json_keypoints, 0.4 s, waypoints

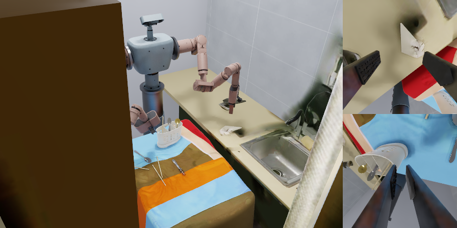R 407 -185 157, -29 43 -86, -12 -90 -41, 16. L 432 419 155, 3 0 -100, 68 -73 2, 82. Camera 1804 -805 1334, -73 39 -56, 47 88 0
{"right": {"points": [442.2, -235.6, 260.1, 409.0, -168.0, 164.9, 404.6, -201.0, 150.0]}, "left": {"points": [428.9, 418.6, 275.0, 466.5, 381.5, 155.9, 397.6, 456.2, 154.2]}}

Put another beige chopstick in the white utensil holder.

{"right": {"points": [435.0, -347.5, 225.7, 436.8, -277.0, 126.6, 453.7, -310.0, 111.5]}, "left": {"points": [428.8, 418.6, 274.9, 466.2, 381.4, 155.7, 397.3, 456.1, 154.1]}}
